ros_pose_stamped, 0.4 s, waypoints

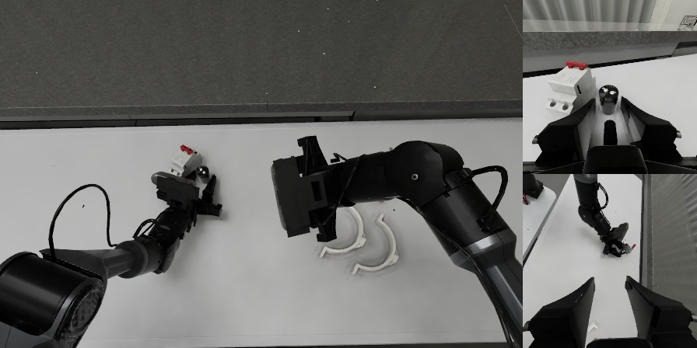R 328 -36 240, 20 58 -79, 91 19 38, 46. L 446 139 20, 88 -28 -38, -29 -96 1, 42. Camera 143 -10 726, 41 2 -91, 1 -100 -2
right_pose: {position: {x: 0.3282, y: -0.0359, z: 0.2398}, orientation: {x: -0.553, y: -0.766, z: -0.313, w: 0.094}}
right_gripper: {position: 0.0457}
left_pose: {position: {x: 0.4457, y: 0.1390, z: 0.0204}, orientation: {x: 0.821, y: -0.121, z: 0.551, w: 0.087}}
left_gripper: {position: 0.0420}

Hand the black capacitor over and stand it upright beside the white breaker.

right_pose: {position: {x: 0.3276, y: -0.0356, z: 0.2389}, orientation: {x: -0.557, y: -0.764, z: -0.313, w: 0.094}}
right_gripper: {position: 0.0461}
left_pose: {position: {x: 0.4134, y: 0.1497, z: 0.0570}, orientation: {x: 0.822, y: -0.122, z: 0.551, w: 0.083}}
left_gripper: {position: 0.0427}
